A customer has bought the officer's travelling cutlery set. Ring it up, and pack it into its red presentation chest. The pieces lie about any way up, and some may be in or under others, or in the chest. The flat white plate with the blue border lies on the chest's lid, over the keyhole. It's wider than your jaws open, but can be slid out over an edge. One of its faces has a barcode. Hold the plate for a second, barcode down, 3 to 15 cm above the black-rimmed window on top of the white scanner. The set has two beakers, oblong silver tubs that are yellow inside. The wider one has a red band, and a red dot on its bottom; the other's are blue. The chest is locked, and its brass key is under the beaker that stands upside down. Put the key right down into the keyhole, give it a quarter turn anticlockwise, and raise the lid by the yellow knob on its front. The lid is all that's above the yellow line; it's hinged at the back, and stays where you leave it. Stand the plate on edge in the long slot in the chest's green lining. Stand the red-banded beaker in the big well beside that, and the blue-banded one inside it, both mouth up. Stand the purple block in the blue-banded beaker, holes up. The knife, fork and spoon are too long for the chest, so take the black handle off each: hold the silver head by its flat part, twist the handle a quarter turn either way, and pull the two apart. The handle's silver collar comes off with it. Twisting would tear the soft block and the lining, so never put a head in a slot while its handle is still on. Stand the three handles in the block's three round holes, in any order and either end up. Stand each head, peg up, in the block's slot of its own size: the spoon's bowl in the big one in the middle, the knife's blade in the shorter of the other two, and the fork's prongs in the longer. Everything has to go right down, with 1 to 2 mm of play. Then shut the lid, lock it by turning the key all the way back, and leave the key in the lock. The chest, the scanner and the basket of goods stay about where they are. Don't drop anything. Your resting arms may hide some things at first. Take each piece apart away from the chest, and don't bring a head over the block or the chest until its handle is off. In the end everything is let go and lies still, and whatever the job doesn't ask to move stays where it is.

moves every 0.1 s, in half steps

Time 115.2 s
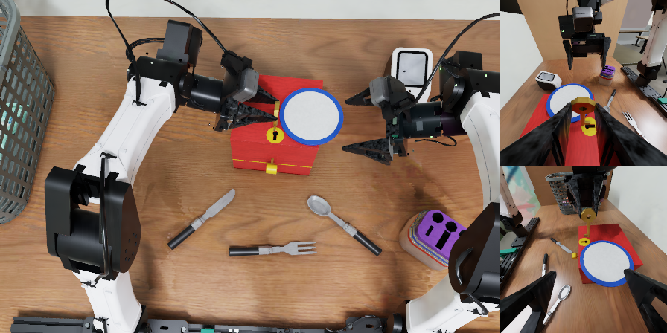C570 R545669333410542512514502599090 L514665340596527490488503401031

L502508488488502498490
L504508489489502496490
L503506491491502497490
L504508489491502497490
L502508488489502496490
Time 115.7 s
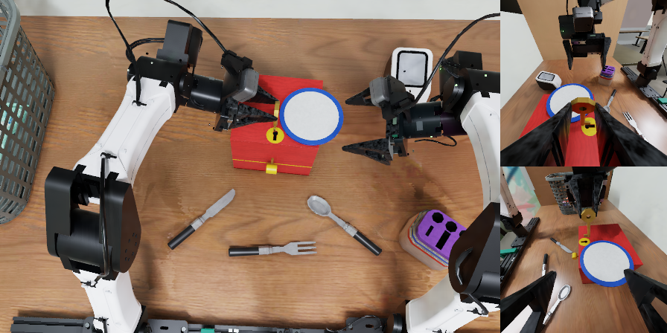C570 R545669333410542512514502599090 L514666340596527490488503401031

L502508488488502498490
L502506488488502498490
L502506488489502496490
L503506491491502497490
L503506491491502497490
L503506491491502497490
L503506491491502497490
L503506491491502497490
L503506491491502497490
L503506491491502497490
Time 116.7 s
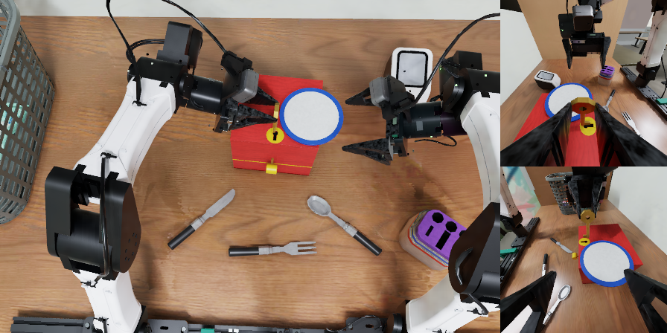C570 R545669333410542512514502599090 L514666340596527489488501401031

L503504492492502497490
L503502492495502496490
L504502495
L503502497
hold
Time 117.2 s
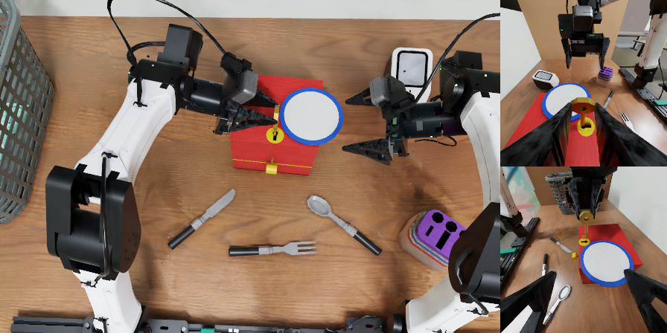C570 R545669333410542512514502599090 L514667339596526488488499401031

hold
L501502496
L502506494499504497490
L502510494
L501516496
L503518499503504499490
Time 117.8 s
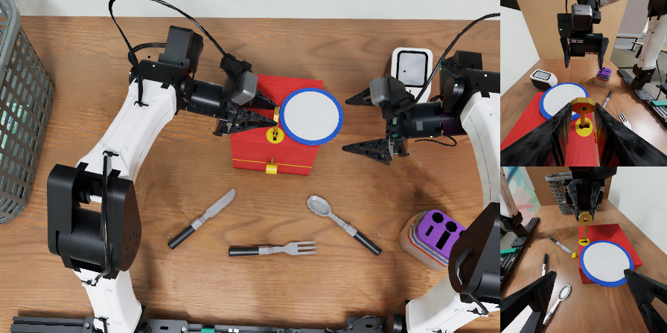C570 R545669333410542512514502599090 L514667339596525487487497401031

L503520499
L503522499503506499490
L503522499
L504518501504506499490
L503520503506504500490
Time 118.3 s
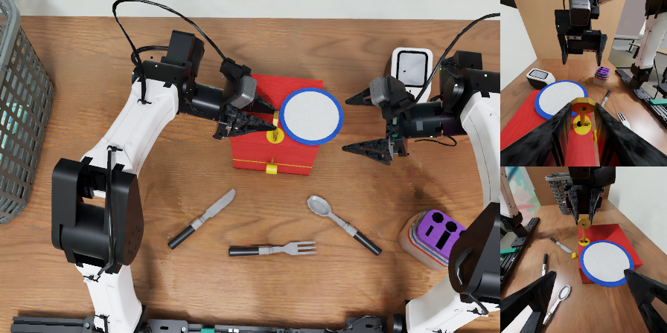C570 R545669333410542512514502599090 L514670338596523485485495401030

L500500500500500500490
L500500500500500500490
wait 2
L500498500504500499490
L501494503509500499490
L501492503511500499490
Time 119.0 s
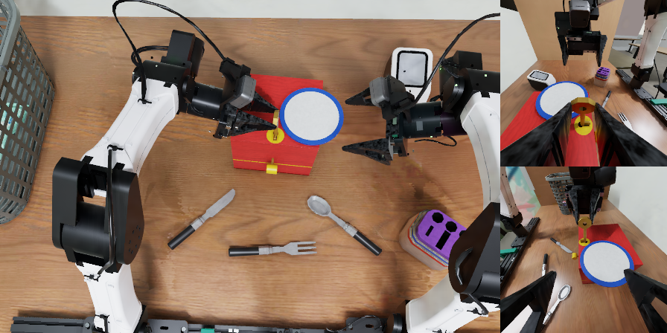C570 R545669333410542512514502599090 L514670338596522485485497401030

L500492500511502499490
L500496500506500500490
L500496500
hold
L499496497
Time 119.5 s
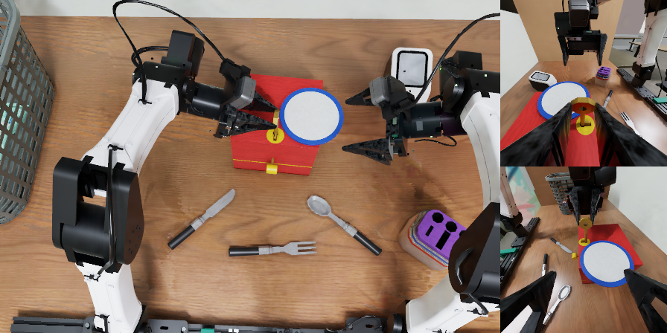C570 R545669333410542512514502599090 L514670339596522485485499401030

L501494498
L501494498
L499494497
L499494497
L499494497
L499494497
L499494497
L499494497
L499494497
L499494497
L499494497
L499494497
L501494498
L501494498
L501494498
L500494500
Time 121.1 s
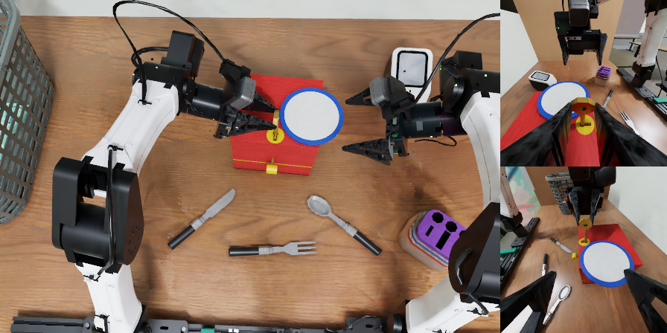C570 R545669333410542512514502599090 L514670339596523485485499401031

L500494500
L500494500
L500494500
L500494500
L500494500
L500494500
L500494500
L500494500
L500496500
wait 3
L501504503497500501490
L501508503
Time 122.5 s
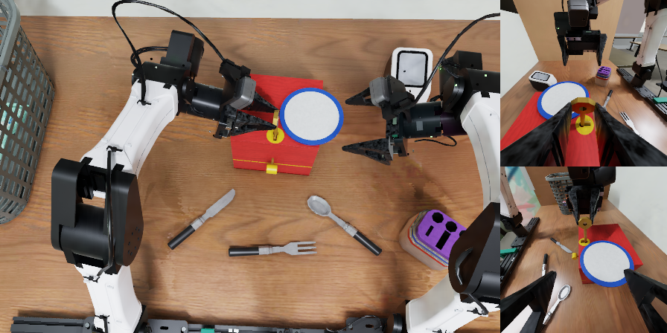C570 R545669333410542512514502599090 L514670338596523485485500401031

L501512504497500501490
L503516505496500501490
L502520507
L502524507493500502490
L502528507
L502532507495498503490
L503538505
L502542501494498504490
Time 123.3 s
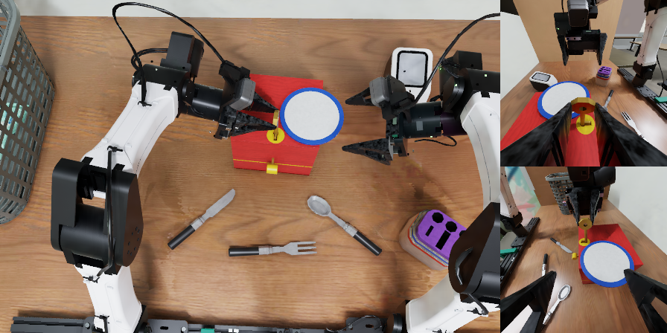C570 R545669333410542512514502599090 L514671339596522486485501401031

L500500500500500500490
L500500500
L499496502
L499496502
L501504498
L501510496498498499490
L502514494
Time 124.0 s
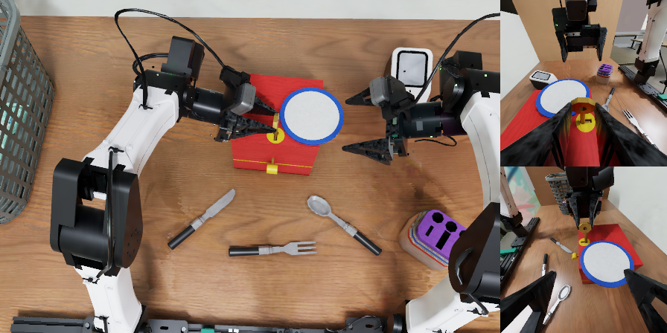C570 R545669333410542512514502599090 L514673338596523487485504401030

L502514494493496502490
L504514495493496502490
L502508501493496502490
L501502504491496501490
L501502504493498502490
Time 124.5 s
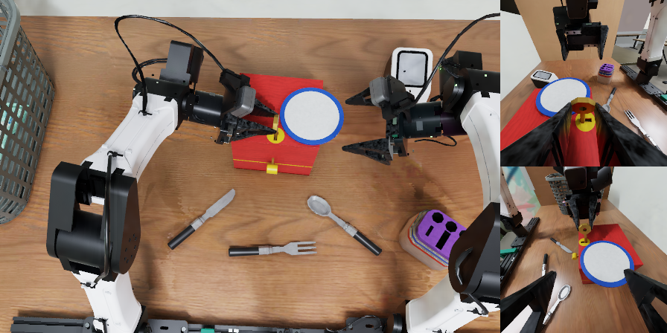C570 R545669333410542512514502599090 L514674338597523488487504401031

L501502504
L501502504
L501502504
L501502504
L501502504
L501502504
L501502504
L501502504
L501502504
L501502504
L501502504
L501502504
hold
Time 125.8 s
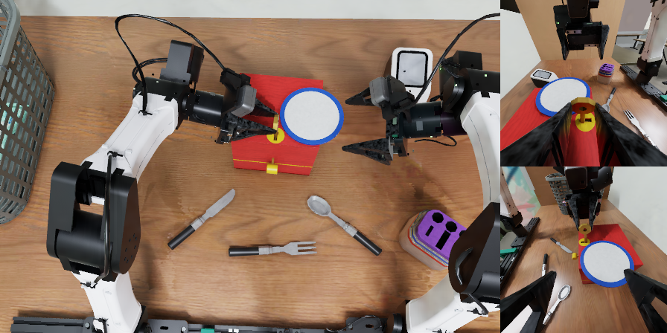C570 R545669333410542512514502599090 L514674338597523488488503401031

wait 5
L500504500
L500504500
L500504500
L500504500
L500504500
L500504500
L501506498501498498490
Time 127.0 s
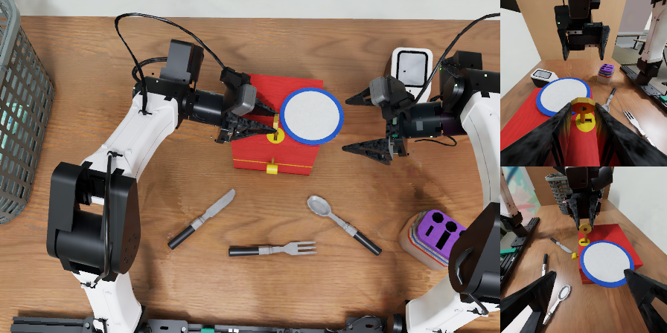C570 R545669333410542512514502599090 L515673339597523489488502401031

L501506496501496498490
L501506492500492500490
L499504489499490504490
L499504489498486506490
L499504489497484508490
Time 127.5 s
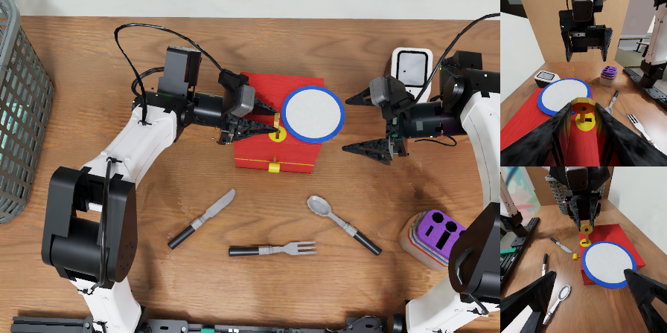C570 R545669333410542512514502599090 L515674339598520493492503400030

L499506489497480508490
L501506490496478507490
L501506492496472507490
L501506492494470506490
L501506492494464506490
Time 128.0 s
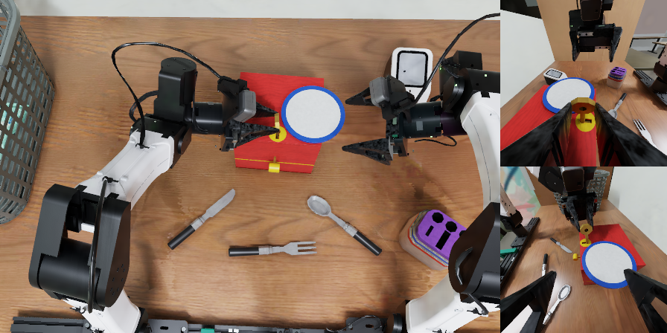C570 R545669333410542512514502599090 L515674339598520506506504400030

L498506493494462504490
L500506494492456504490
L499506496492452504490
L497504495491446501490
L497506497491442501490
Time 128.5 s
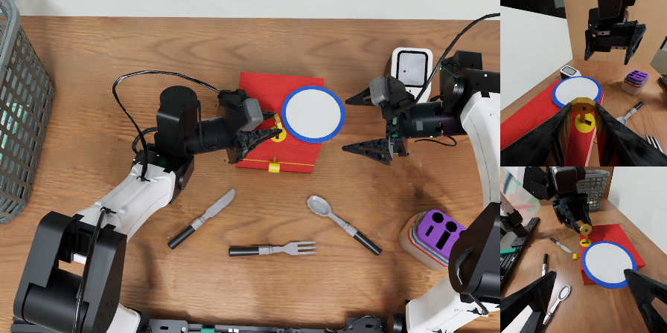C570 R545669333410542512514502599090 L516674338592521532532505405030

L497506497490438499490
L494504498492434497490
L494504498491430497490
L492504499491428495490
L492504499494424494490
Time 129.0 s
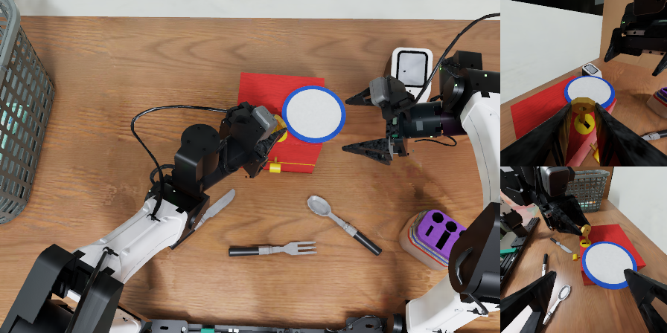C570 R545669333410542512514502599090 L517674338572522566567503426031

L488506498494420494490
L489492507496420492490
L489478513497422489490
L487478513499428489490
L487480513502434488490
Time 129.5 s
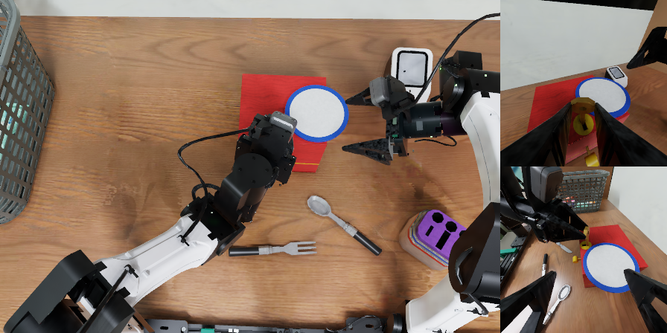C570 R545669333410542512514502599090 L519674339538523589592502460030

L486482510502440488490
L485482508502444488490
L483482507504450489490
L484482505506454489490
L484482505505458491490
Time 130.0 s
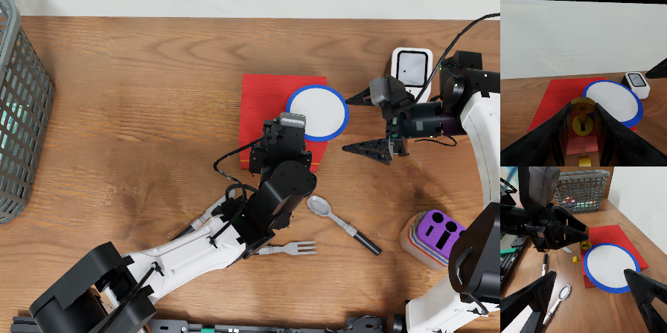C570 R545669333410542512514502599090 L519674339512524596599501487030

L485484506505462491490
L478496501504472495490
L471508499503480497490
L473508499503486499490
L475508500501488503490
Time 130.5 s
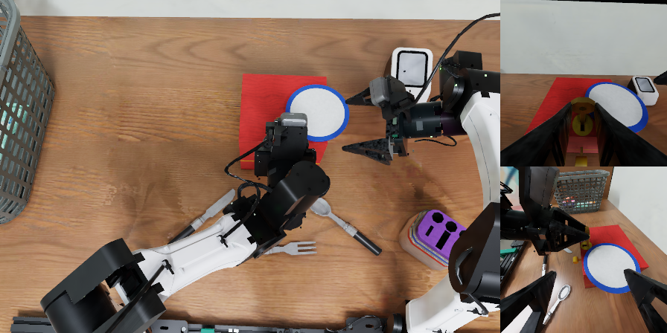C570 R545669333410542512514502599090 L519674339504524597600499496030

L475508500501488503490
L475508498501488503490
L475508498501488503490
L475508500501488503490
L475508498501488504490
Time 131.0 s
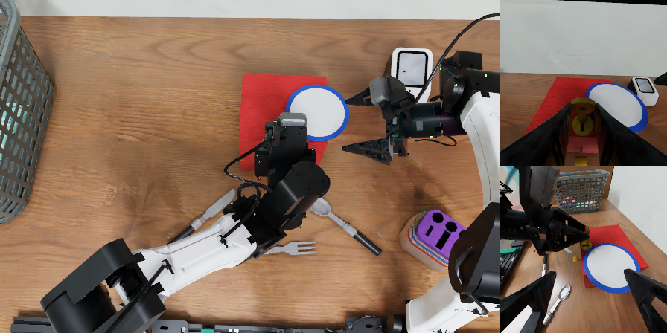C570 R545669333410542512514502599090 L519674339504524597600498496030

L475508498501488504490
L477508499503490505490
L477508499503490505490
L477508499502490507490
L477508499502490507490
L477508499502490507490
L477508499503490505490
L477508499503490505490
L477508499500490506490
